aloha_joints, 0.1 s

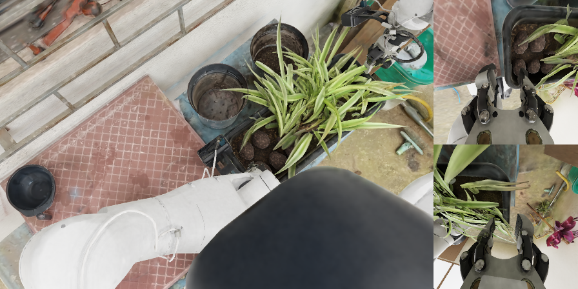R joints 72 -32 -114 -83 40 -22 56, 272 -555 173, -9 19 -98, -4 -98 -19, 44. L joints -23 -100 27 -107 -121 41 40, 257 -122 168, 30 -19 -93, -3 -98 19, 44. Camera 191 12 1040, 18 -14 -97, -62 -79 0
[-0.404, -1.752, 0.473, -1.875, -2.120, 0.716, 0.695, 0.36, 1.262, -0.559, -1.986, -1.449, 0.700, -0.384, 0.976, 0.36]

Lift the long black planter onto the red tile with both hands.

[-0.383, -1.773, 0.493, -1.853, -2.117, 0.700, 0.710, 0.31, 1.216, -0.542, -1.954, -1.438, 0.685, -0.381, 0.966, 0.37]
